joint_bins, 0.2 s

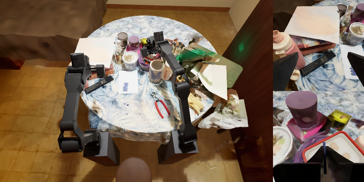R joints 14 138 133 -36 -8 -6, 618 -87 162, 69 31 -65, 41 -91 0, 2. L joints 1 69 74 -43 -1 0, 353 277 281, 78 3 -63, 3 -100 -1, 86. Camera -195 31 940, 51 -2 -86, -3 -100 0

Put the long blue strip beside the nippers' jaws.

129 126 124 130 129 129 0 128 128 128 128 128 128 255
